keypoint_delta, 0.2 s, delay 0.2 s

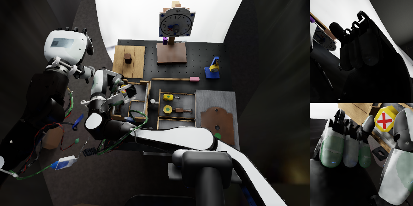R -116 722 338, 32 92 24, 44 8 -89, 33, tips 40 100 69, 43 45 77, 23 76 1, 39 72 -12, 53 71 -25. L -192 536 344, 57 76 32, -3 -37 93, 33, tips 33 -102 76, 36 -46 84, 15 -76 10, 30 -76 -4, 44 -76 -15. Camera 784, 0 93 36, 100 0 0

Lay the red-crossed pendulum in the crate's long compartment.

R499503499498499505504500495i500500500 L498500500499502496499498504t500500500i500501500
